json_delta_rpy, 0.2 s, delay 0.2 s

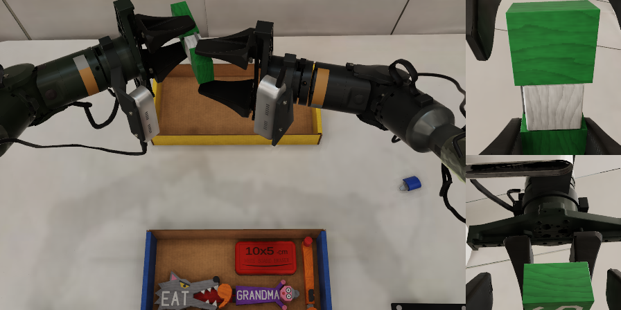R 340 33 335, 20 98 -3, 18 -1 98, 67. L 396 68 328, 48 -87 -9, -17 1 -98, 35. Camera -9 -11 857, 40 2 -92, 0 -100 -2

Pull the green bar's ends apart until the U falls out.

{"right": {"rotation": {"roll": 0.1, "pitch": -0.2, "yaw": 0.0}, "grip": 0.00}, "left": {"position": {"x": 0.0, "y": 0.2, "z": -0.6}, "grip": 0.00}}
